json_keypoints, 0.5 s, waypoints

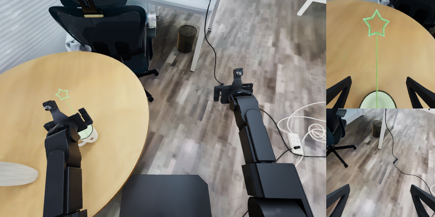R 607 -264 154, 83 -8 -55, 0 -99 14, 99. L 463 375 154, 75 34 -56, 45 -89 6, 90. Base. Camera 217 23 670, 48 0 -88, 0 -100 1
{"right": {"points": [506.9, -254.5, 220.1, 606.7, -204.9, 145.9, 607.1, -322.7, 163.1]}, "left": {"points": [373.0, 334.1, 221.7, 487.9, 326.3, 157.3, 438.2, 424.1, 150.6]}, "base": [0.0, 0.0, 0.000]}

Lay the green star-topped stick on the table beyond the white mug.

{"right": {"points": [506.8, -254.6, 220.1, 606.7, -204.9, 145.9, 607.1, -322.7, 163.1]}, "left": {"points": [371.7, 334.4, 220.6, 485.8, 327.9, 155.8, 437.3, 423.2, 149.3]}}
